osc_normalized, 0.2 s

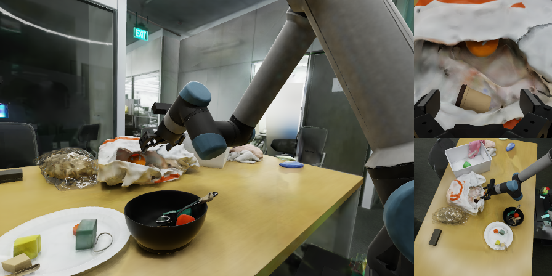R 672 48 127, 75 -14 -65, -19 -98 0, 85. Camera 103 481 271, 62 -77 -13, -77 -63 7

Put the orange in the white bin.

[0.057, -0.013, -0.036, 0.000, 0.004, 0.000, -1.00]
